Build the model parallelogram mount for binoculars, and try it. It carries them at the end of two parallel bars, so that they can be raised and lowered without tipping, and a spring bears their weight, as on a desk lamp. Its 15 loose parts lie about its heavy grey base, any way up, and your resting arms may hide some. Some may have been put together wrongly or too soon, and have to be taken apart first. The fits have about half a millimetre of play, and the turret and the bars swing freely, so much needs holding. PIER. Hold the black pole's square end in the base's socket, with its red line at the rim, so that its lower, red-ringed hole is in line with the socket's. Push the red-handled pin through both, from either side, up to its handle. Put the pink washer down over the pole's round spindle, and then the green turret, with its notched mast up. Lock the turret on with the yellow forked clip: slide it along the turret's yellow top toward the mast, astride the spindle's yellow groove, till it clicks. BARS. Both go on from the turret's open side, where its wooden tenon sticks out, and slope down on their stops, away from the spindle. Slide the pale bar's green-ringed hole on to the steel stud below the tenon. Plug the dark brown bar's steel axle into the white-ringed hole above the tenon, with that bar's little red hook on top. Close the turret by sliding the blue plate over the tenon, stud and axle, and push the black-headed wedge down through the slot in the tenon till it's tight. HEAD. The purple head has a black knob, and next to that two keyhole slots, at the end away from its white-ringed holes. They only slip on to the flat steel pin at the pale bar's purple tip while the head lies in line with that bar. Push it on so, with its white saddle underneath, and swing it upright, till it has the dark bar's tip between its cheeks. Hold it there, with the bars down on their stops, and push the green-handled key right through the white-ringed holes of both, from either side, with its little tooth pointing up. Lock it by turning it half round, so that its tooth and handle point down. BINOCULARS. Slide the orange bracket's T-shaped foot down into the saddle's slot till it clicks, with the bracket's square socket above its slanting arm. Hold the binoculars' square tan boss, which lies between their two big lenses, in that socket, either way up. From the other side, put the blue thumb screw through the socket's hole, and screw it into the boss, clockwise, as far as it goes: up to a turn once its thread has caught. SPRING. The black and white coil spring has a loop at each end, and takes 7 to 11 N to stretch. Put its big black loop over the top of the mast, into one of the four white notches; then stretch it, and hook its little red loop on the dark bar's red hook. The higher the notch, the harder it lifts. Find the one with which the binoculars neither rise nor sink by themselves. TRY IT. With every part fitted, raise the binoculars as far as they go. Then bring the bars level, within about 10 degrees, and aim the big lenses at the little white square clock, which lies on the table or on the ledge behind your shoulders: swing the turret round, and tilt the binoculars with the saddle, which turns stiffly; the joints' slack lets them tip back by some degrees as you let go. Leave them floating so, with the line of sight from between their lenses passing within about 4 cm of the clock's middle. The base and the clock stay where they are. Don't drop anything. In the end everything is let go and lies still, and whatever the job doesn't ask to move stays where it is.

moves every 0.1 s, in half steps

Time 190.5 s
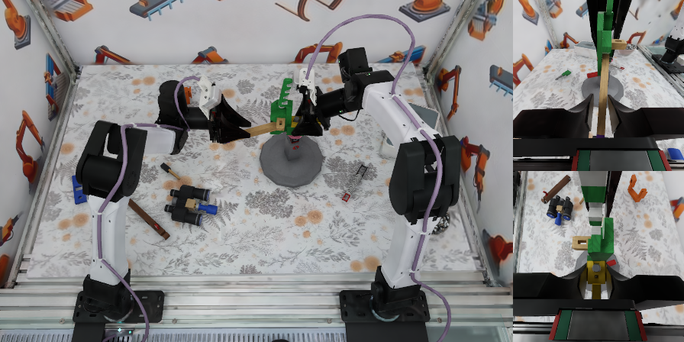C561 R525698394415552508509499600035 L498705398600499498498496400028

L481480489507506497500
L481480489507508497500
L484480489507508497500
L489480488507508497500
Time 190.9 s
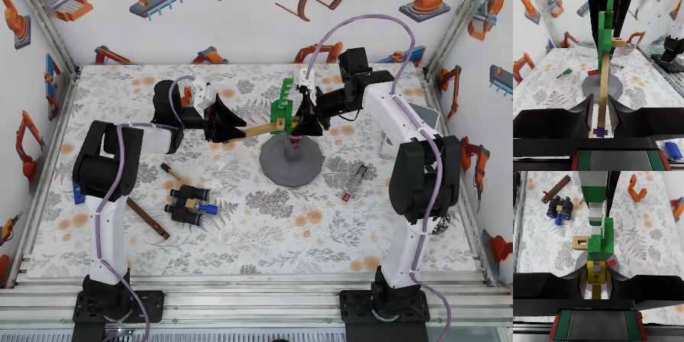C561 R525698394415552508509499600035 L495705399600499499499496400028

L495480487507508497500
L498480486507508497500
L499480487507508497500
L499480487507506497500
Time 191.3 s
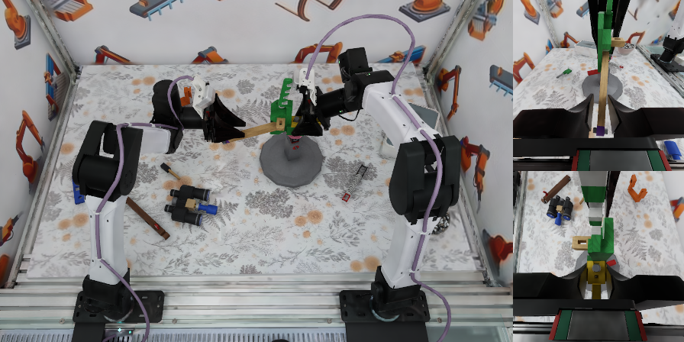C561 R525698394415552508509499600035 L495705398600499498498496400028

L499482487507506497500
L500482490507506497500
L500488493504504498500
L501496496
